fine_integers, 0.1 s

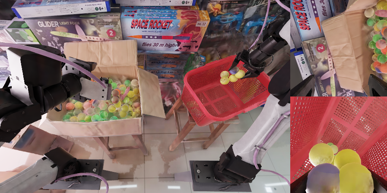R 399 -415 941, 8 18 -98, -59 -79 -19, 59. L 259 174 1089, 82 -23 -53, -49 22 -84, 62. Camera -25 1 1421, 52 1 -85, 1 -100 -1
39863,-41519,94106,-28010,9235,-299,5932,25933,17429,108871,-13291,18964,-9870,6208

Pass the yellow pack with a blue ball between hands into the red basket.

39505,-42796,89233,-28284,9177,560,1887,25958,17413,108894,-13284,18960,-9876,6236
